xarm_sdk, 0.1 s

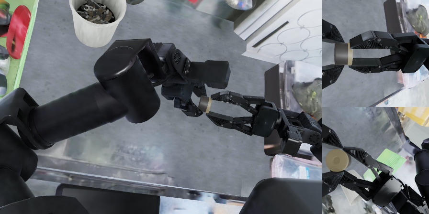R 347 -90 156, 16 93 -34, 74 11 67, 43. L 353 -59 139, -3 -71 -71, -99 13 -10, 42. Camera 109 226 780, 30 -26 -92, 11 -95 30
right.set_servo_cartesian([347.1, -89.5, 155.6, 116.8, -41.6, 151.4])
right.set_gripper_position(353)
left.set_servo_cartesian([352.9, -59.3, 139.3, -172.3, -44.5, -103.2])
left.set_gripper_position(343)

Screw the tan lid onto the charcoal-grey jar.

right.set_servo_cartesian([345.0, -89.5, 154.6, 118.5, -43.9, 149.2])
right.set_gripper_position(0)
left.set_servo_cartesian([350.2, -61.4, 139.1, -172.5, -44.7, -103.5])
left.set_gripper_position(0)
